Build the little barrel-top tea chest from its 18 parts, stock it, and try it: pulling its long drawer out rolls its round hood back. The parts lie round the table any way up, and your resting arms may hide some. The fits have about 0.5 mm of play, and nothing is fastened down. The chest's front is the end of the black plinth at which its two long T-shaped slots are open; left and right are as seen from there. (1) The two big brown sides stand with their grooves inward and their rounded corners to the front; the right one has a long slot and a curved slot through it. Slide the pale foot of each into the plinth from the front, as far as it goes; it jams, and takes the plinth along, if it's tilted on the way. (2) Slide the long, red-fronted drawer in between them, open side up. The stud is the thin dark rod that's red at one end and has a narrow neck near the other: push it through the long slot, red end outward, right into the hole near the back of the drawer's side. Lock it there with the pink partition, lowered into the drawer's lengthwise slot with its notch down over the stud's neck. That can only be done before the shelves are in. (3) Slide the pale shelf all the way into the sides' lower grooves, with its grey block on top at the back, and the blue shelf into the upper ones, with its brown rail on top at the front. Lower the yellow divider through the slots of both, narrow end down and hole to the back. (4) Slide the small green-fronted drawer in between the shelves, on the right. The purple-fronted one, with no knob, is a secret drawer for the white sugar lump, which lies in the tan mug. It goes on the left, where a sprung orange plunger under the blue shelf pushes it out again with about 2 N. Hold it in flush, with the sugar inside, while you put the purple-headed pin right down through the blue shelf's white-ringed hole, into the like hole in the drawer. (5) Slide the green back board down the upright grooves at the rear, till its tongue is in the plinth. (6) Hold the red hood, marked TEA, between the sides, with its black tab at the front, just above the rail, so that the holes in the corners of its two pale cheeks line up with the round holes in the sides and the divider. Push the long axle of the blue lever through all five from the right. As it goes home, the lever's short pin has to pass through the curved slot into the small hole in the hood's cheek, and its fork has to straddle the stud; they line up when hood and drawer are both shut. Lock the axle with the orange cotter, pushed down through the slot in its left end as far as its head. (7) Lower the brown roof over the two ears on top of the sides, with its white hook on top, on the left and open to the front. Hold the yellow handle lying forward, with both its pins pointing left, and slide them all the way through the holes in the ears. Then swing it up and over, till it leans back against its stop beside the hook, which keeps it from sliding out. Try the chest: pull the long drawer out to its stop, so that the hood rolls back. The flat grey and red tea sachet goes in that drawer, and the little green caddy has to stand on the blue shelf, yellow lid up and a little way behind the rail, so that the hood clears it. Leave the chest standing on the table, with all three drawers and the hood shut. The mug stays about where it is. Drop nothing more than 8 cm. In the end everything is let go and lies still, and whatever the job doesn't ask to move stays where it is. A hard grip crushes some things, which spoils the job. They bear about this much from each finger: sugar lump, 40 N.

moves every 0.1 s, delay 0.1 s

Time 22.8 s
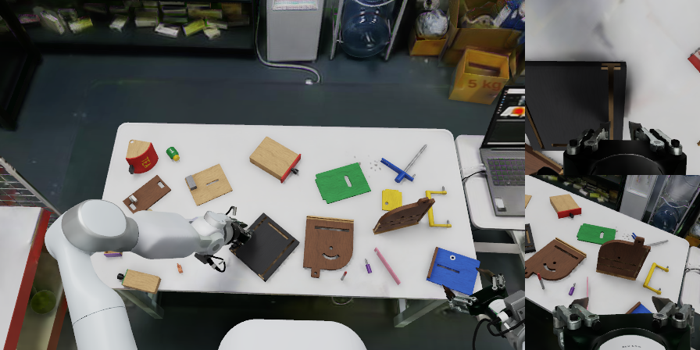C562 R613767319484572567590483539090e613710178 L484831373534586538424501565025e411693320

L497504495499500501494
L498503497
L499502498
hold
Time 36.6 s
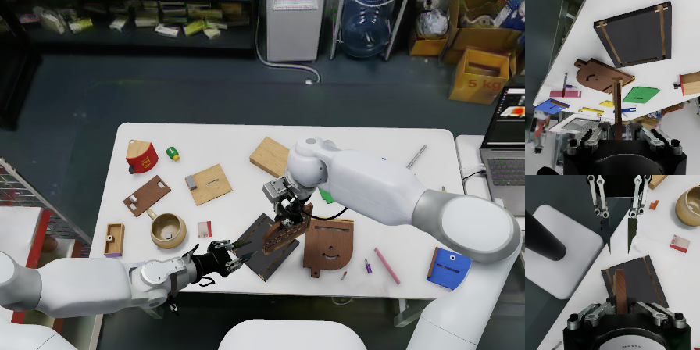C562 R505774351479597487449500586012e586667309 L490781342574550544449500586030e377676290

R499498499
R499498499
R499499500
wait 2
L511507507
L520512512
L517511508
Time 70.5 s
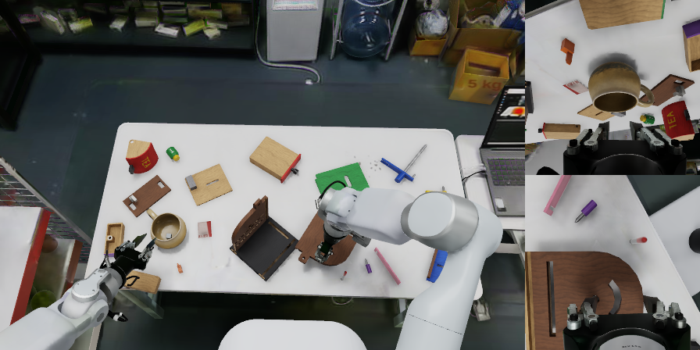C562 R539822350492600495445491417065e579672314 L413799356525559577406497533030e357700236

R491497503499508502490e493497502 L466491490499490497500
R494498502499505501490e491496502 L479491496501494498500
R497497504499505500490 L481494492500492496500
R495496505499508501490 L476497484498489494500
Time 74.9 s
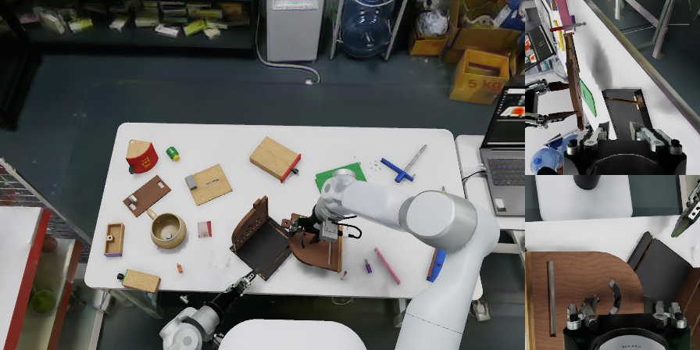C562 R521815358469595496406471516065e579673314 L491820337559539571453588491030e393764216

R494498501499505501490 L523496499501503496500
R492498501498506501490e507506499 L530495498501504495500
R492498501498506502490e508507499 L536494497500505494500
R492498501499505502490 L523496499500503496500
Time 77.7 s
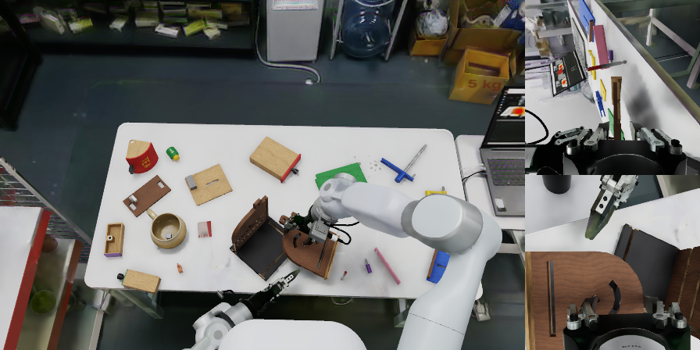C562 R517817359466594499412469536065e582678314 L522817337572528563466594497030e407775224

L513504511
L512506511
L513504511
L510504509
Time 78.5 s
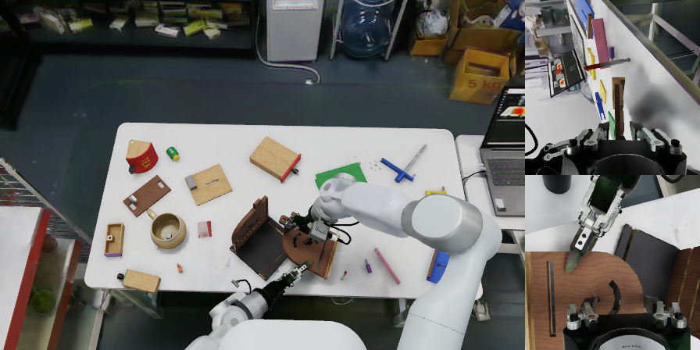C562 R517817359466594499412469536065e582678314 L530820343572528563466594497030e415779230

L505502504
L506502504
L505501504e499501509
L503500502e497500507
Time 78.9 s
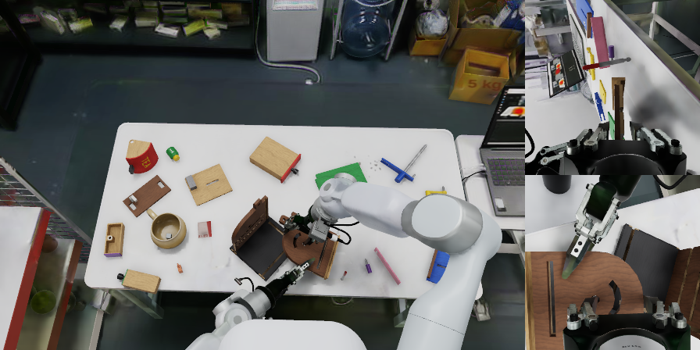C562 R517817359466594499412469536065e582678314 L532820345572528563466594497030e416780232

hold
L500501500500500500471
L500501500500500500471
L500500500500500500482
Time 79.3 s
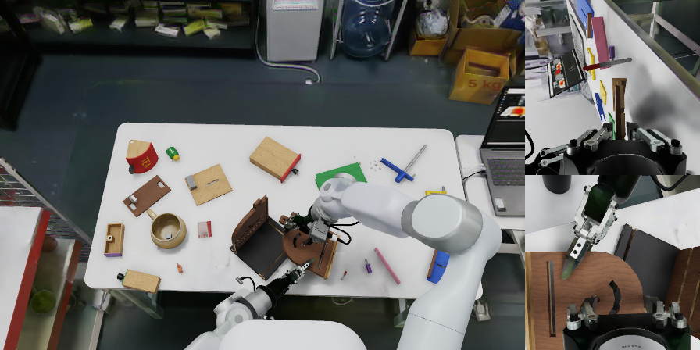C562 R517817359466594499412469536065e582678314 L532821345573528563466594497016e416780234

L500500500500500500489
L500500500500500500489
L500500500500500500489
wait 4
R499500500499500500514
R498499500499500500509
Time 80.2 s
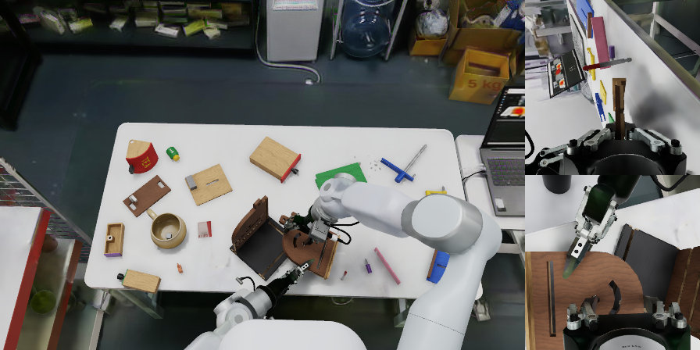C562 R517817359466594499412469536066e582678314 L532821345573528563466594497012e416780234

R498499501500500501507
L501498500
R505489500 L501498500
R510478500 L501498500
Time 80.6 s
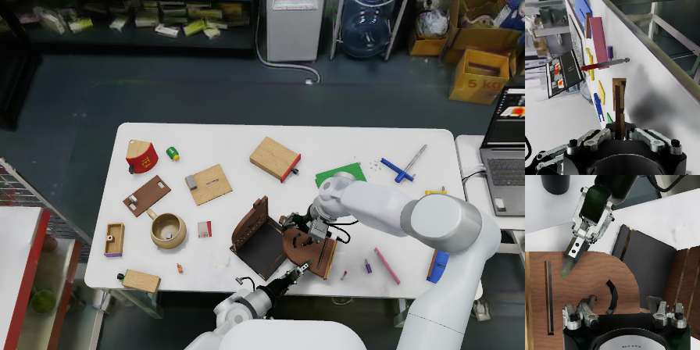C562 R516815359466594498412469536073e582676314 L532821345572529563466594497012e416780234

R512471502 L501498500
R513471501
R509483500
R504495500
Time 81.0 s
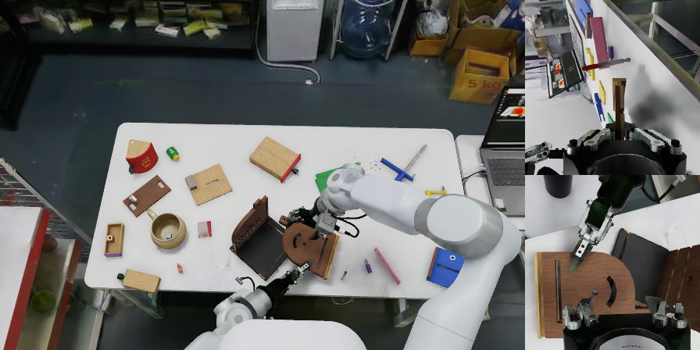C562 R520804361465594499412468536073e586671311 L532821345572528563466594497012e416780234

R502502497
R503502498
R503502498
R503502499
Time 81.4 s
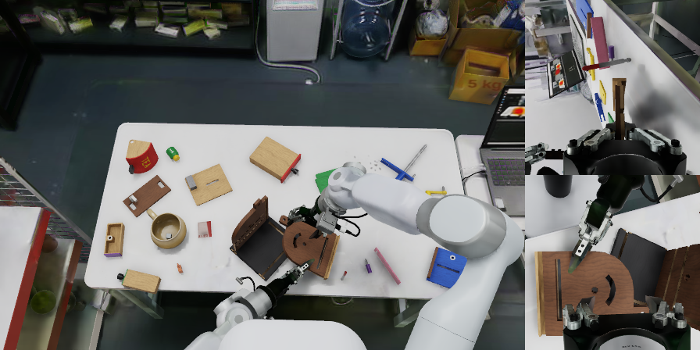C562 R520804360465594499412468536073e586670310 L532821345573528563466594497012e416780234

R502501499
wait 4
L488497491502501504490
L476495482504502508490
L470495477504503511490
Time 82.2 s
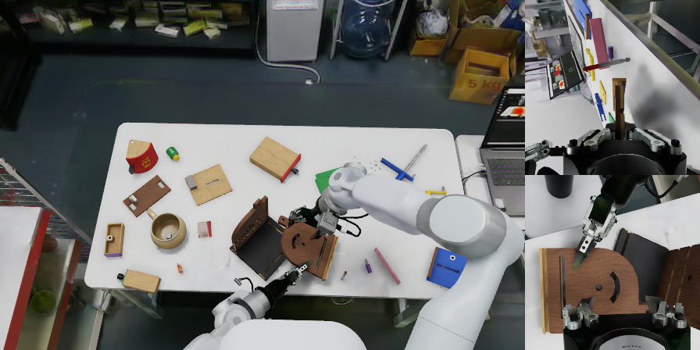C562 R520805360466594499412468536073e586670310 L528820342572530563461592501012e412778232

L482496486502502507490
L483493487503501505490
L475493483504502508490
L468495479504502510490
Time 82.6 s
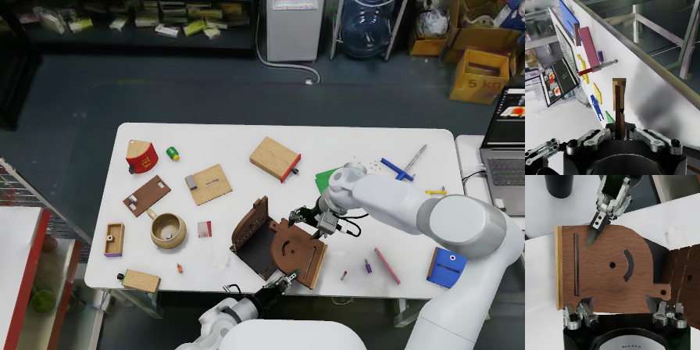C562 R520805360466594499412468536073e586670310 L520817336570534562453588506012e403774228

L480495488503501506490
L481495487503502506490
L474493483504502509490
L468493481505502511490
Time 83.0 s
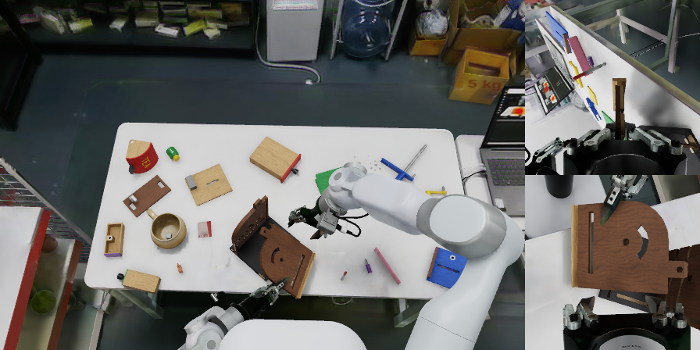C562 R520805360466594499412468536073e586670310 L511815330568538562444582512012e393767225

L481494487503502506490
L480495488503502507490
Re505504499 L473493485505503510490
Re505504499 L468493481505503511490
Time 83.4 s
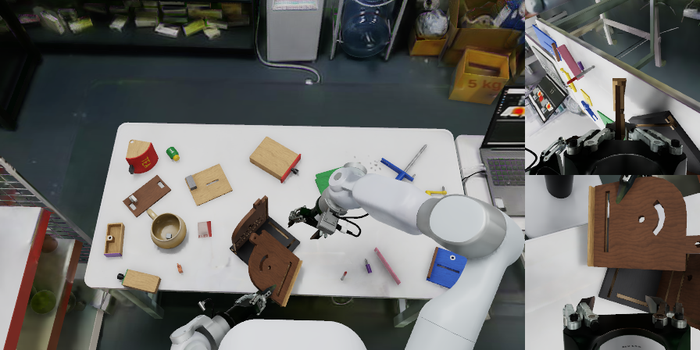C562 R521805360466594498412469537073e586670310 L500812323565542563434572521012e382755222

R498499501 L468493481506503511490
R498499501 L468494481507504512490
L473496485505504510490
R501508503507496502460 L472497486506504512490
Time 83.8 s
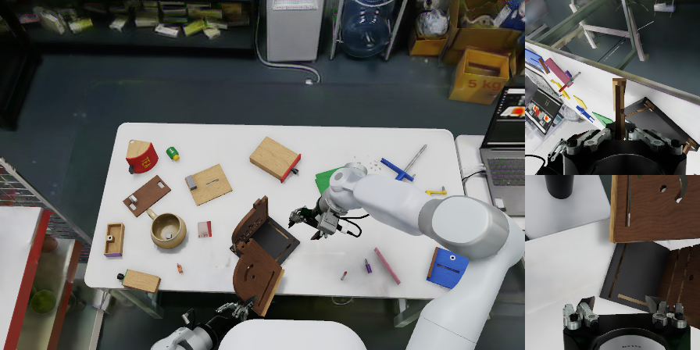C562 R520805360466594498412468537073e588671310 L489810317563546563426560530012e372743221

R504516505513492503460 L468497485509505514490
R504514496507495502460 L480499489505504509490
R503514496507495503460 L483503492505504509490
R504517503513492505468 L478502493509506513490
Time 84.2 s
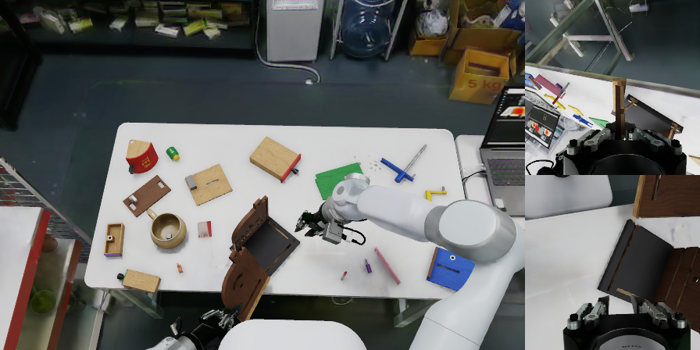C562 R521809363461592511411460521017e592674308 L479808312559548564420543542012e365729223

R508523499514492505484 L477509494509507515490
R507524498514492504500 L482511497509508514490
R506523498513491504500 L488516501510508513490
R506523499513491504500 L491519503510508513490
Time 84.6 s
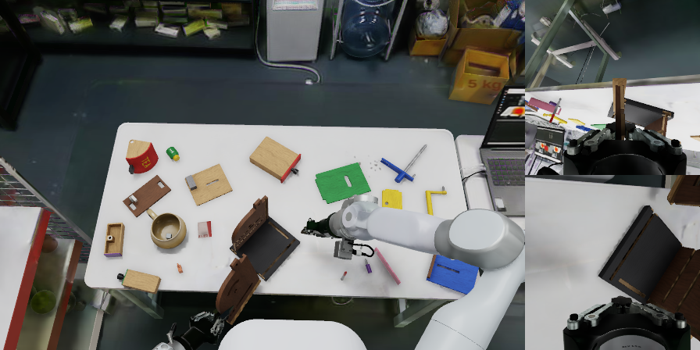C562 R522817365453584525412452498000e597681307 L473812310558549565420519557012e363725225

R508524501514492504500 L496521506510509512490
R509524501514492505500 L500521509510510512490
R510524501514492504500 L499514507505505507490
R510524502514492504500 L498505505
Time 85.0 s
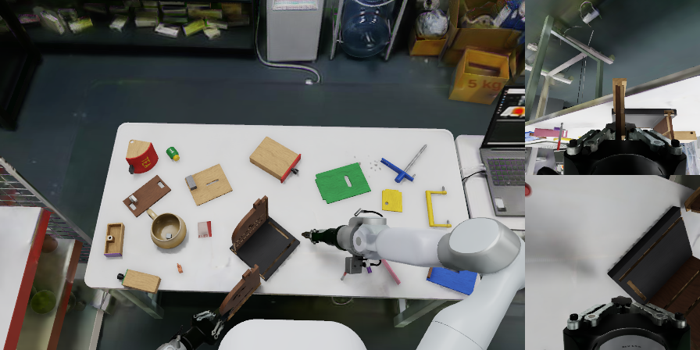C562 R523824366444575536417449478000e600689306 L473818312559550564426501567012e364729225

R507516500508495502500 L498501503
R503513500 L498501502
R494508503 L498501502
R492508502 L498501502
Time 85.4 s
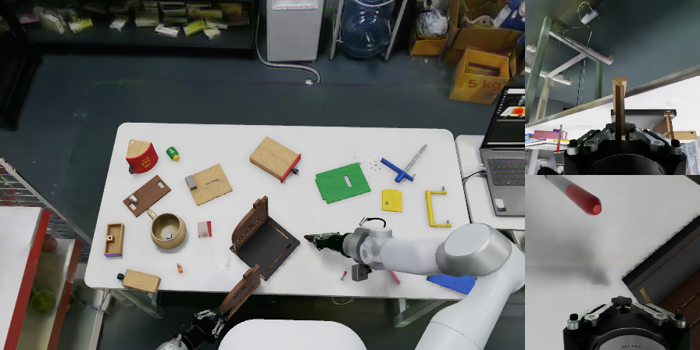C562 R524830367440570539420450467000e600696307 L473819312559550564426500567012e365730225

R494507502 L498501501
R495506503
R495506503
R495506502
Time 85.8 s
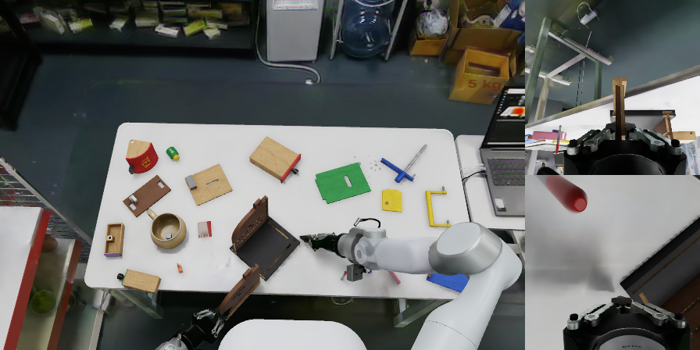C562 R522832367440570539420450467000e598699308 L473819312558550564426500567012e364730225

R495506502 Le498498506
R496505502 Le498497506
R498502502
R500501501
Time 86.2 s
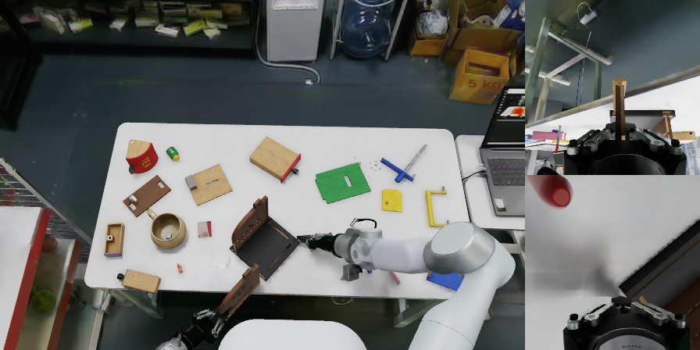C562 R520834368440570539420450467000e596700309 L472819312558550564426500567012e364730226

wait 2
L501499500
L502499501500500499490
L504499502
L504499503
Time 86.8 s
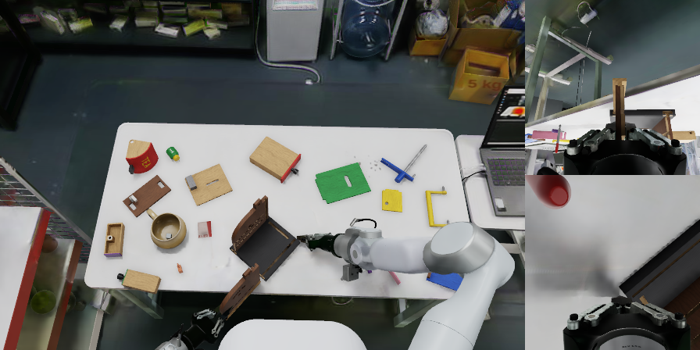C562 R520834368440570539420450467000e596700309 L473819313558550564426501567012e364730226

L504500504
L504500504
L504500504
L504500503
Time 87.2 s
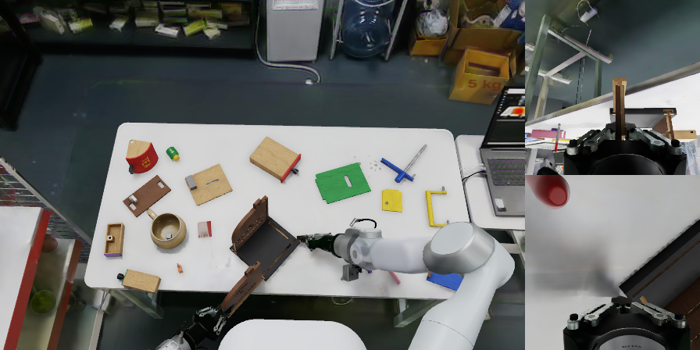C562 R520834368441570539420450468000e596700309 L474819314559549564426501567012e365732226

L504500503
L504500504
L504500504
L504500504e500503506
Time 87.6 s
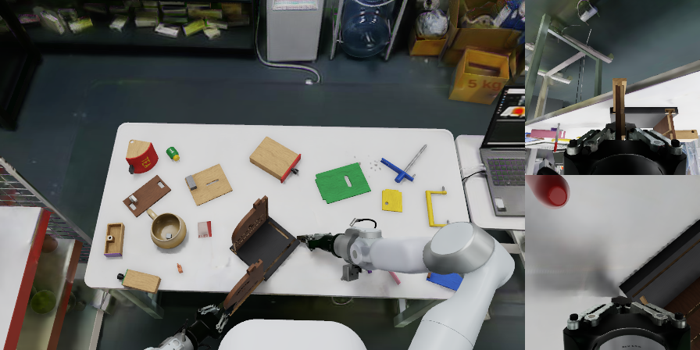C562 R520834368441570539420450468000e596701309 L476819316559549564426501567012e366733227

L502500503e500501506
hold
hold
hold
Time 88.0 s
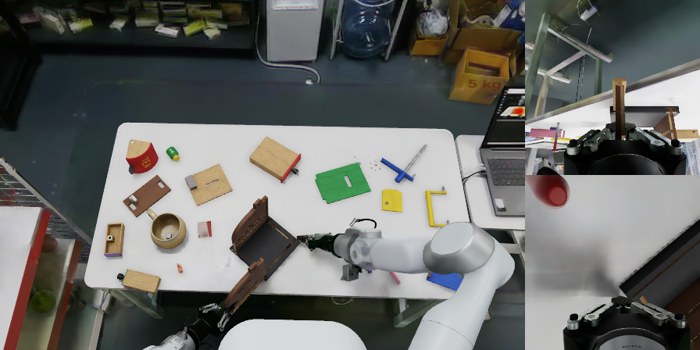C562 R520834368441570539420450468000e596701309 L476819316559549564426501567012e366734228

L503500502
L505500505
L507500507
L507500507
L506500507
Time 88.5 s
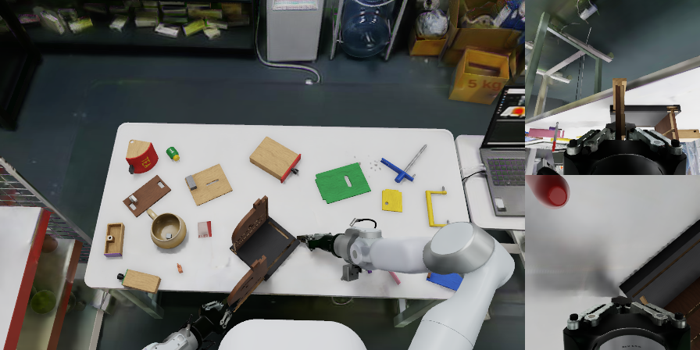C562 R520834368441570539420450468000e596701309 L478819319559549564426501567012e367737228

L506500507
L509500510
L510500512
L509499511
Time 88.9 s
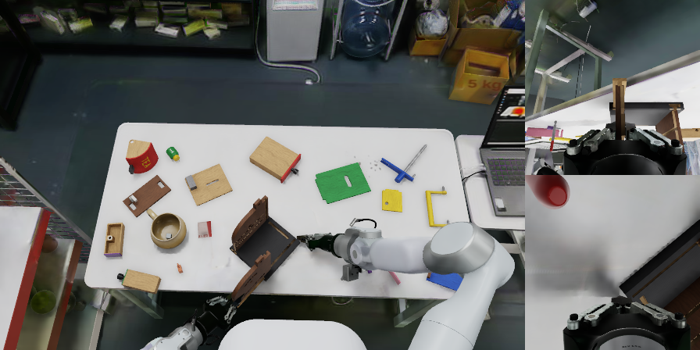C562 R520834368441570539420450468000e596701309 L481819322559549564426501567012e369740229

L507500508
L506500507
L506500506e502505508
L506500506e502504509
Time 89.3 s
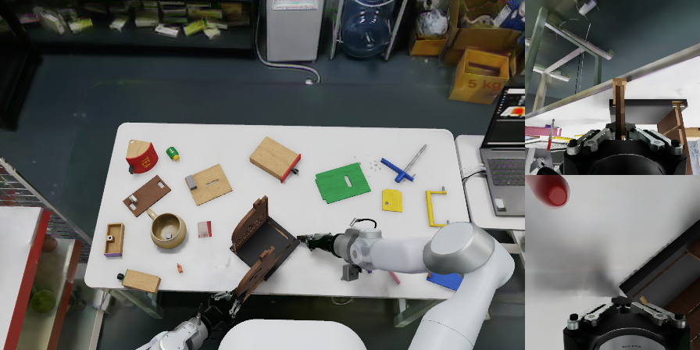C562 R520834368441570539420450468000e596701309 L484819325559549564426501567012e371745230

L505500506
L505500506
L503500503
L502499501
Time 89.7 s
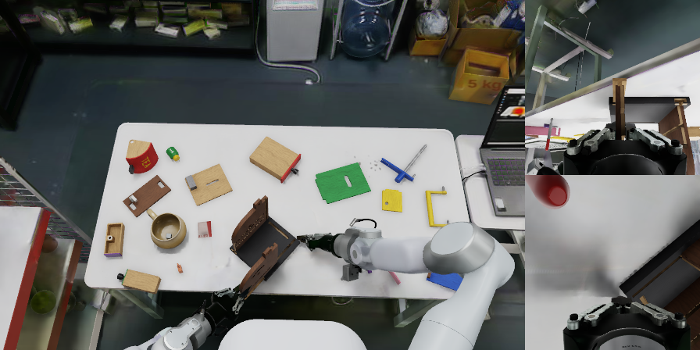C562 R520834368441570539420450468000e596701309 L486819327559549564426501567012e372746232

L501500500
hold
L506500507
L512499513
L514499516
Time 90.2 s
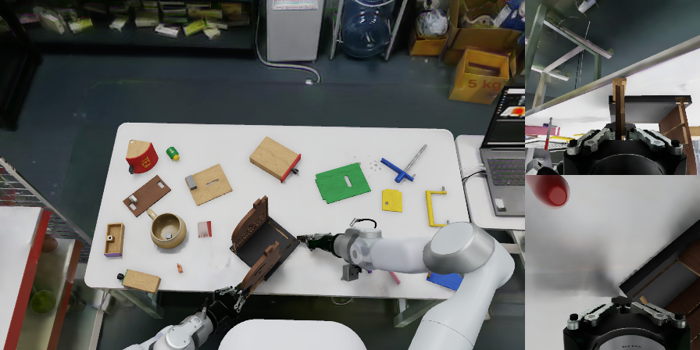C562 R520834368441570539420450468000e596701309 L487819329559550564426501567012e373748233

L514500516
L514500516
L514499516
L514499515
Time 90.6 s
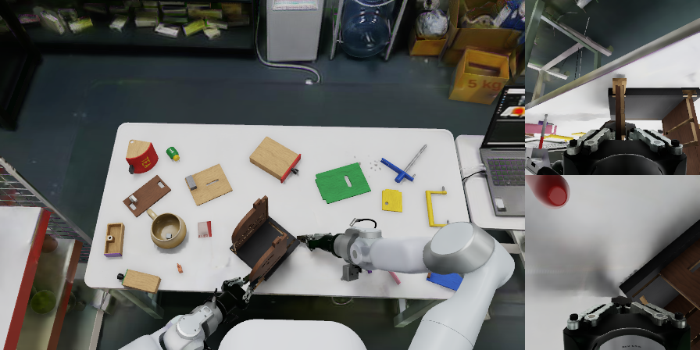C562 R520834368441570539420450468000e596701309 L493819335559550564426501567012e378755236

L512499514
L509499511
L507500508
L507500507e503504511
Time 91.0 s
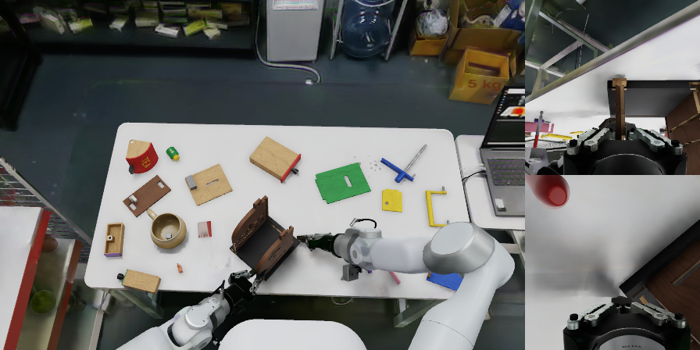C562 R520834368441570539420450468000e596701309 L498819340559549564426501567012e382759240

L506499507e503503511
L506499506
L504500504
L504500504
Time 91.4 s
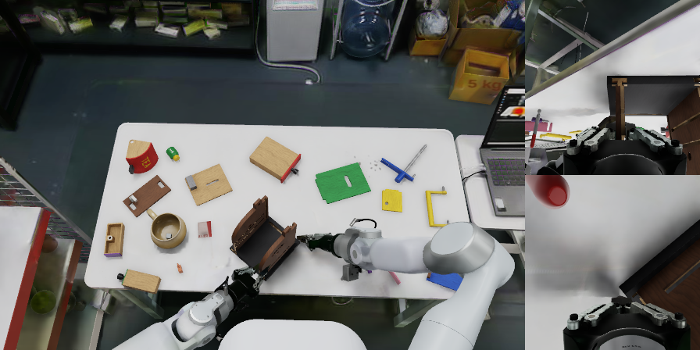C562 R520834368441570539420450468000e596701309 L499819342559550564426501567012e383760242

L505500505
L504500504
L502500502
hold
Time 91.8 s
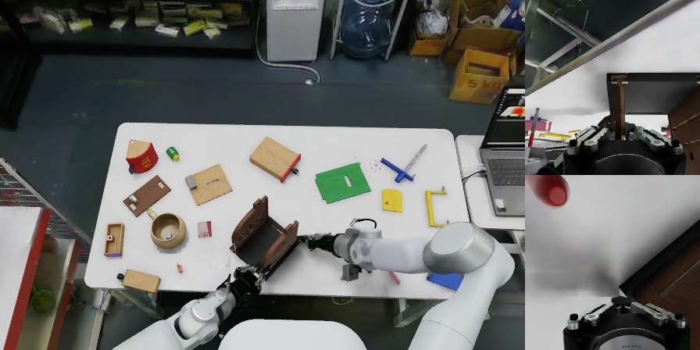C562 R520834368441570539420450468000e596701309 L501819343559549564426501567012e385761243

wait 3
R503500503 L500499500500499500514
R505500506 L500499500500499500509
R509495503 L500500499500500501507
R511491498 L499502499
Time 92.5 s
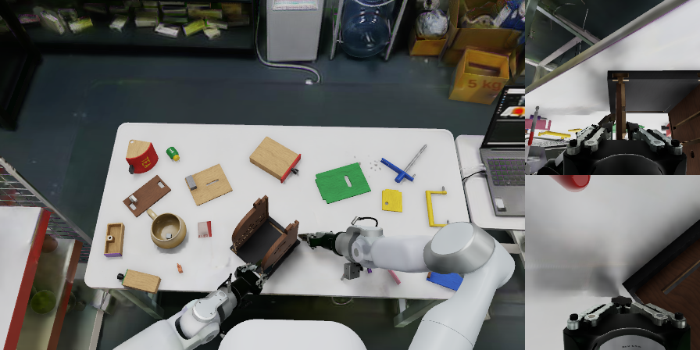C562 R522834369441570540420450468000e597700309 L501818344558549564426501567020e385762243

R512488496 L498499498
R511488495 L496498496
R512488495 L495498494
R512488495 L494497493
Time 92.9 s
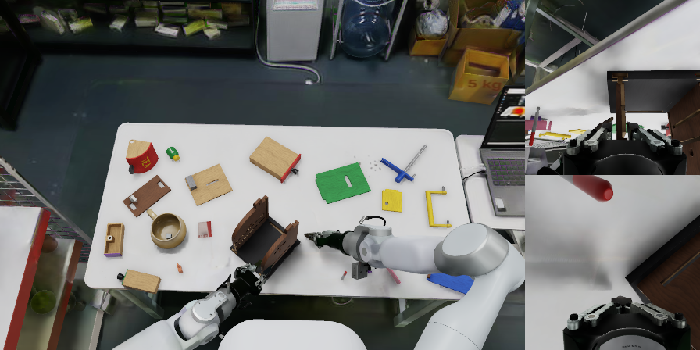C562 R526829368441570540420450468000e600696307 L501818343558549564426500567020e384761243

R507493496 L492494491
R501497498 L490493490
R499499498 L491494490
L495496494
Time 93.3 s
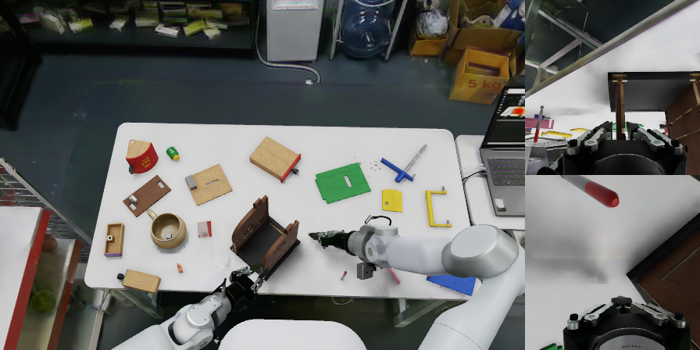C562 R529827368441570540419450468000e602694305 L497815340558550564426500567020e381758241

R500500498 L496497495
R500500498 L495497495
L494497494
L495497494
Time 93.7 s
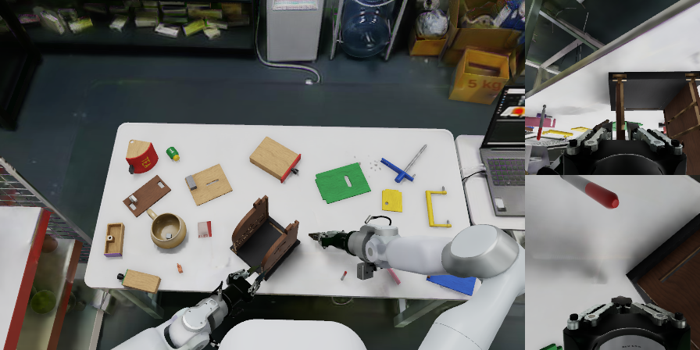C562 R529827367441570540420450468000e602694305 L496814337558550564426500567020e379755239

L495497495
L494497495
L496498497
L498500499
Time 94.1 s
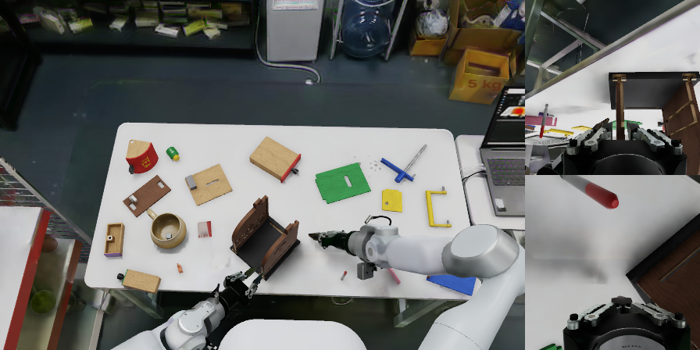C562 R529827367441570539420450468000e602694305 L494812336558550564426500567020e377753238

hold
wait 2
R499499515503497498532
R498499530507494495532
R497498537508493494525
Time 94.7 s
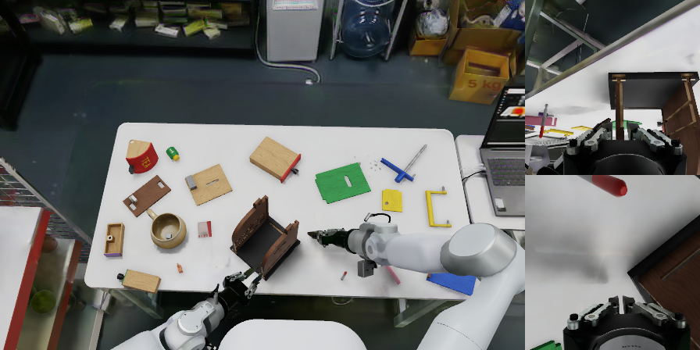C562 R529827373441571540419455462024e599694307 L494812336558550565426500567020e377753238

R496498536508493494508
R497498538509492494500
R497498536508493494500
R498499537508493494500
